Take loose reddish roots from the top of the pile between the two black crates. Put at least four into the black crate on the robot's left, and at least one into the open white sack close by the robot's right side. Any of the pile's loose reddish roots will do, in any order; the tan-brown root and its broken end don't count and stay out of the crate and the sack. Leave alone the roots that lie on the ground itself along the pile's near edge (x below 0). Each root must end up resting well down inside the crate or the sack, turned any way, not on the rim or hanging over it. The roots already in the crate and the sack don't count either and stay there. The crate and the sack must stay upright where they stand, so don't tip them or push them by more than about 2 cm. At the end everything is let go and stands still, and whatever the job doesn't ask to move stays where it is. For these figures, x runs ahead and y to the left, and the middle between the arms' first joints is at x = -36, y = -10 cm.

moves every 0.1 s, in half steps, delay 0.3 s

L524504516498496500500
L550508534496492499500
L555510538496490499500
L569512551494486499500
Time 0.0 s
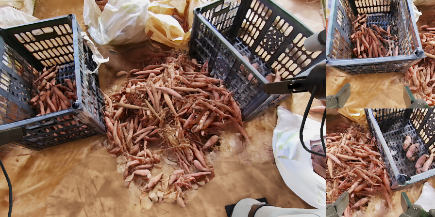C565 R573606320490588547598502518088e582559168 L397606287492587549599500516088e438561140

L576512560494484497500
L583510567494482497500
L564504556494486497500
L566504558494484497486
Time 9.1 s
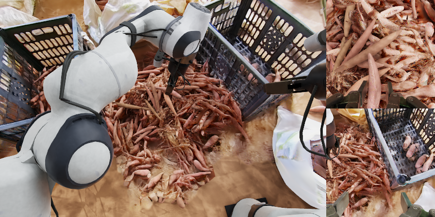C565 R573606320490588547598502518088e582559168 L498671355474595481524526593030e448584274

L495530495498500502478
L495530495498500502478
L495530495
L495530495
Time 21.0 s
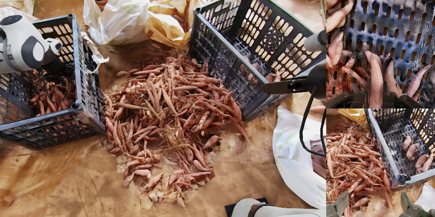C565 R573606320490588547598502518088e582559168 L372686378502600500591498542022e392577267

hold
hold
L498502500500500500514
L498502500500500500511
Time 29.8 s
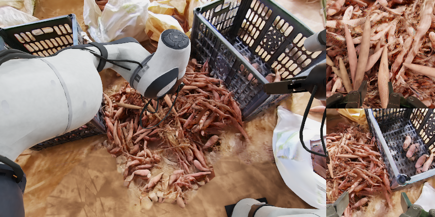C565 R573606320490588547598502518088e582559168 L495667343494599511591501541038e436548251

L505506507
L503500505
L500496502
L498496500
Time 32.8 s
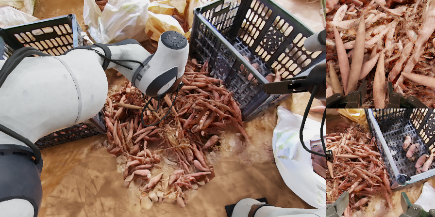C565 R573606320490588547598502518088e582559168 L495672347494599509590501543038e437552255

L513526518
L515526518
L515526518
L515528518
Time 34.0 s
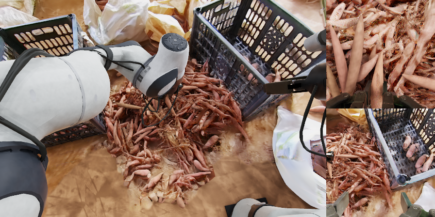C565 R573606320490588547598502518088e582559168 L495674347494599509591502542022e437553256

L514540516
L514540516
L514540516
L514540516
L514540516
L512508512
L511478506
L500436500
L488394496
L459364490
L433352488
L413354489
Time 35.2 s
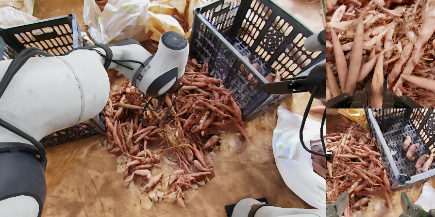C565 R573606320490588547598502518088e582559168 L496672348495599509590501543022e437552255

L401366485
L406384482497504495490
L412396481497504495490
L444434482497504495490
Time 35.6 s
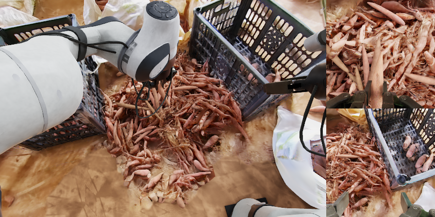C565 R573606320490588547598502518088e582559168 L486650349495599510590501543021e434544245

L474466482497504495490
L498494484495504493490
L508508485495506493490
L510510489495506493490
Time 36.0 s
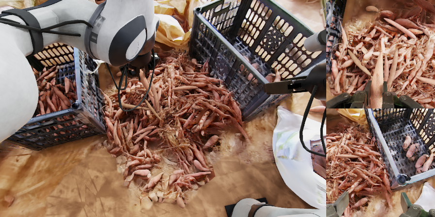C565 R573606320490588547598502518088e582559168 L473634349494599511590501544021e431539236

L509506491495506493490
L507502495497504493490
hold
hold
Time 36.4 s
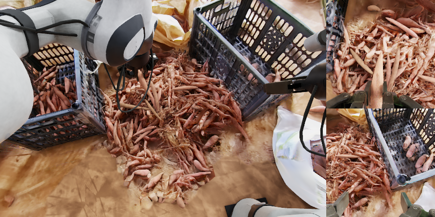C565 R573606320490588547598502518088e582559168 L473634347494599509590501543021e431538234

hold
hold
hold
hold
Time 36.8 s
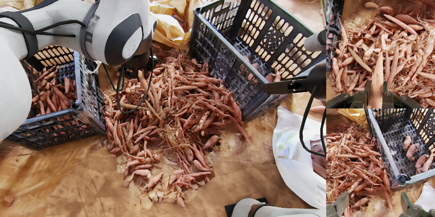C565 R573606320490588547598502518088e582559168 L473634347497600508591500542021e431538234

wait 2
L475486506
L448472508500502500490
L440468509
L426458509500504500490
L418452506
L414448505498506502490
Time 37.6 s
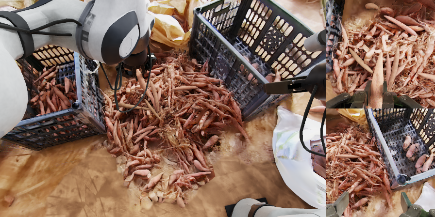C565 R573606320490588547598502518088e582559168 L471633347497600508591499541021e430538234

L433458502
L433460502496504501490
L432460506496506501490
L422456509494506501490
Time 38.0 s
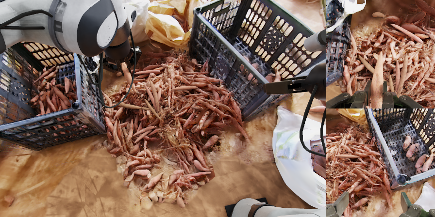C565 R573606320490588547598502518088e582559168 L459628349498600509592498539021e428536231

L434462508496506501490
L430462510496506499490
L426464509496506499490
L418462510494506499490
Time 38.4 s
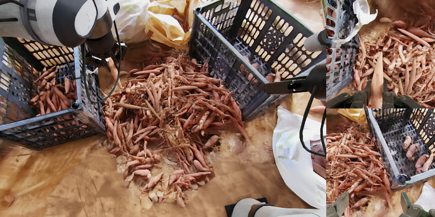C565 R573606320490588547598502518088e582559168 L449623350498600508593499537021e427536229

L432468508494506499490
L428472509496506499490
L426476511496508499490
L415476512494508499490
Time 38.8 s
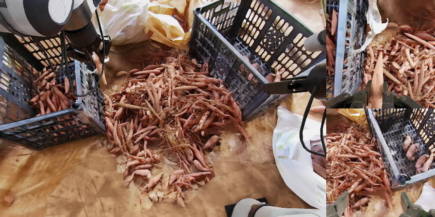C565 R573606320490588547598502518088e582559168 L438618352498600508594499534021e425536229

L430480510494506499490
L427484513494506499490
L424490519494506499490
L416492522494508499490
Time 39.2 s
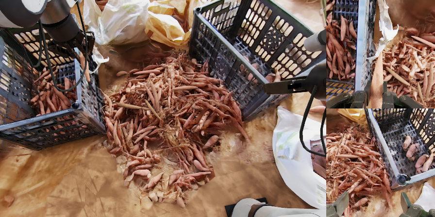C565 R573606320490588547598502518088e582559168 L426615353498600507595500530021e424536229

L430498522494506497490
L425502525492506497490
L421504527492508497490
L413504529492508497490
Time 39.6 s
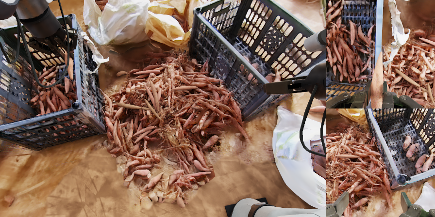C565 R573606320490588547598502518088e582559168 L415612353498600506596500527021e421536229

L427504528494506497490
L423504527494506499490
L421506527494506499490
L411504527492508499490
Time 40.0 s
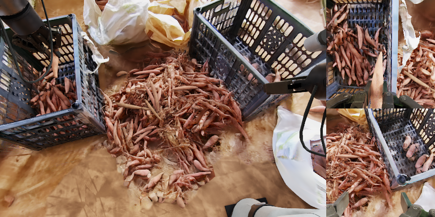C565 R573606320490588547598502518088e582559168 L403612355499600505597500523021e418537232

L423504525494506499490
L417508526494506499490
L415510528494506501490
L405512528492506501490
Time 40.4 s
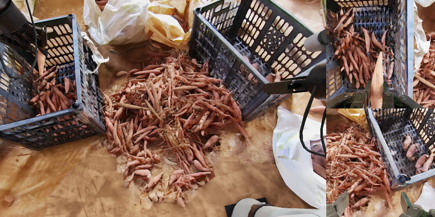C565 R573606320490588547598502518088e582559168 L392611357500600504598499520021e415539236

L421510527494506501490
L417520528494504501490
L415530530493504503490
L405538530491506503490
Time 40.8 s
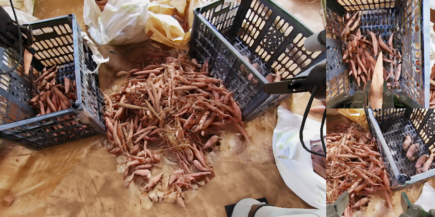C565 R573606320490588547598502518088e582559168 L381611358501600504599498517021e411542239

L421534527493504503490
L423548527493504505490
L427560530493502505490
L425572529493502507490
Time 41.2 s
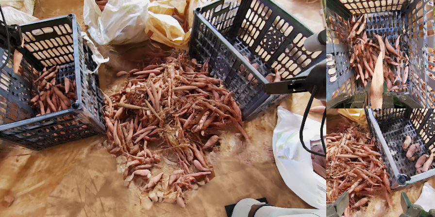C565 R573606320490588547598502518088e582559168 L370614361503600504599497514021e406546244

L437562529495502507490
L447572533495502507490
L455582534497502508490
L457594534497502508490
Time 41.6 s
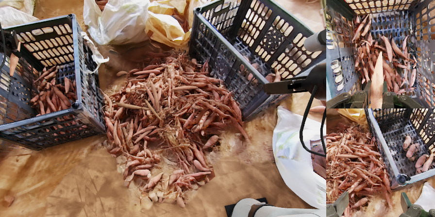C565 R573606320490588547598502518088e582559168 L361621363504600502599496513021e402550249

L463580529497500508490
L468586526497500508490
L474590524497502508490
L476598525497502510490
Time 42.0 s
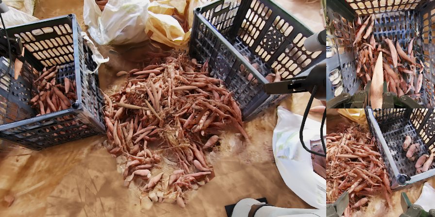C565 R573606320490588547598502518088e582559168 L357631366504600502599496513021e399555253

L479584519497502510490
L481590519497502510490
L483594518497502510490
L483604520497502510490
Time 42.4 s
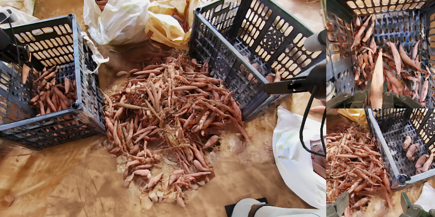C565 R573606320490588547598502518088e582559168 L355642369504600502599495513021e397559256

L485588516495502509490
L486594514495502509490
L488596514495502509490
L486598514496502512490
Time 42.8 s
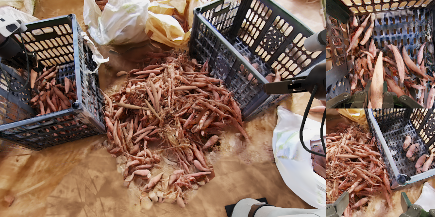C565 R573606320490588547598502518088e582559168 L354654371505600503599495513021e395563259

L488590512496502512490
L489582508496502512490
L489570506495500509490
L489560504495500509490
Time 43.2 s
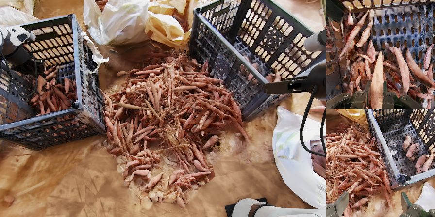C565 R573606320490588547598502518088e582559168 L354665372505600502599495513021e394567262

L489552504497500510490
L489546506496502512490
L489542504496502512490
L491540503496502512490
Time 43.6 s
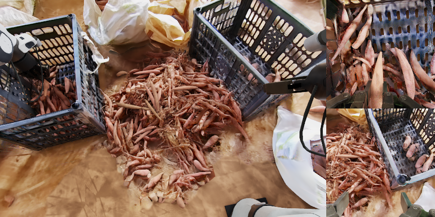C565 R573606320490588547598502518088e582559168 L354674372505600502599495513021e393571264

L491540503497502510490
L491540503495500509490
L490538502495500509490
L490534502495500509490
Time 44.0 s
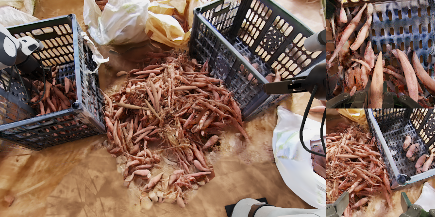C565 R573606320490588547598502518088e582559168 L354677373505600502599495513021e392572264

L491528505497502510490
L491524507497502510490
L491520507497502510490
L491520505497502510490
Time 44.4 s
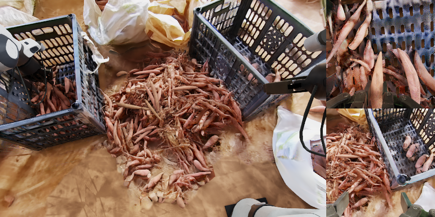C565 R573606320490588547598502518088e582559168 L354679372505600502599495513021e392573265

L491520505497502510490
L493520507497500510490
L495514505497498506490
L495508507
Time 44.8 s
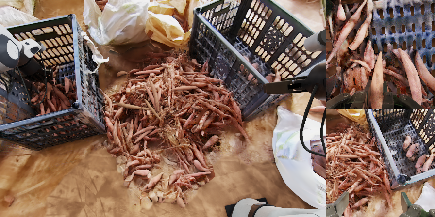C565 R573606320490588547598502518088e582559168 L353680372504600502599496513021e392573265

L495504505
L495504503
L498502502
L498502500
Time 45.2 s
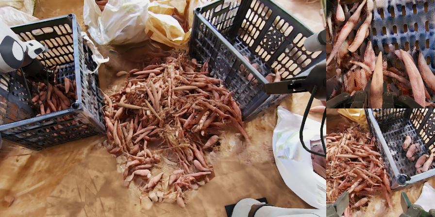C565 R573606320490588547598502518088e582559168 L353682373501600500599499512021e393574266

hold
hold
hold
L501502496500500500514
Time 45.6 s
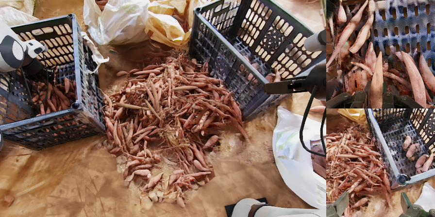C565 R573606320490588547598502518088e582559168 L353682374501600501599499513021e393575267

L501502496500500500511
L501502496500500500511
hold
hold
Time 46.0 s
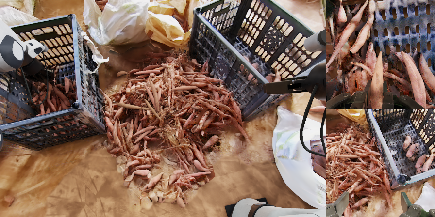C565 R573606320490588547598502518088e582559168 L353682374501600501599499513025e393575267

L500492500
L500492500
L500492500
L502492498
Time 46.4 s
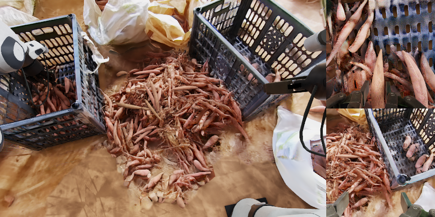C565 R573606320490588547598502518088e582559168 L353683373501600500599499513032e393575267

L503492496
L503494496
L503460496
L503426494
L503386490
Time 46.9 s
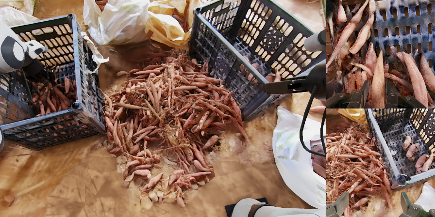C565 R573606320490588547598502518088e582559168 L352683374500600501599500513032e393575267

L507358483
L512342473
L515340468
L519344464497502493500
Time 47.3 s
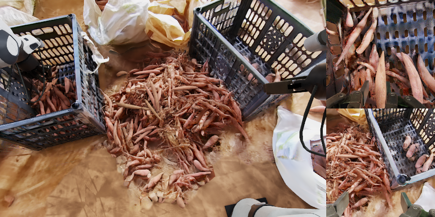C565 R573606320490588547598502518088e582559168 L351673374499600502599501513032e394572265

L522350463497502493500
L532354464497502491500
L543358466499502490500
L572370466499502490500
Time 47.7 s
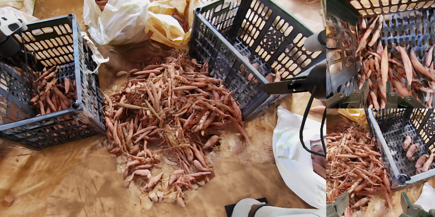C565 R573606320490588547598502518088e582559168 L351648371497600501599503514032e397562259

L596382466502502488500
L612414470502500488500
L618442471502498488500
L618466469501498490500
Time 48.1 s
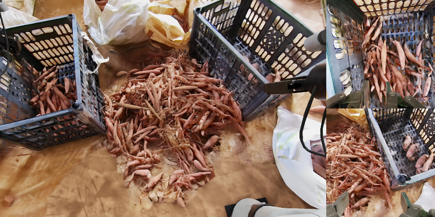C565 R573606320490588547598502518088e582559168 L355626366497600501599503514032e401554253

L593486471499498490500
L591496473501498490500
L595502476504496488500
L606502479508496489500
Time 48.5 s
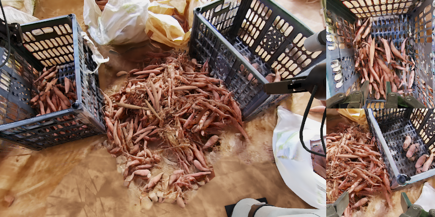C565 R573606320490588547598502518088e582559168 L369615364498600503599501515032e406548247

L590502481505496491500
L594502480507496491500
L596502478507496491500
L606504479510494489500
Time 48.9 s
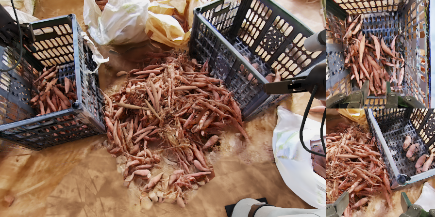C565 R573606320490588547598502518088e582559168 L380614362500600504599499517032e410544243

L588504481507496491500
L590502479507496491500
L594502478508494489500
L604502479510492489500
